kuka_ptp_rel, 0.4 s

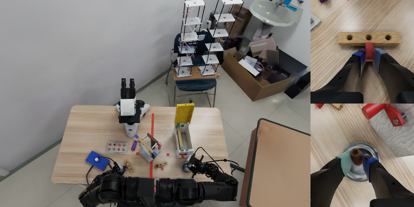R joints 17 74 -70 79 33 25 24, 205 -234 81, 32 55 -77, 86 -50 0, 16. L joints 7 -42 34 57 -5 -22 -35, 183 178 13, 52 -63 -57, -77 -64 -1, 10. Camera -104 -26 1325, 52 1 -85, 3 -100 1

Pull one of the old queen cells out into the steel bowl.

R: PTP_REL {A1 0.21, A2 -9.34, A3 -0.92, A4 -11.00, A5 -4.02, A6 -0.14, A7 3.05}
R: GRIP(0.0)
L: GRIP(0.0)
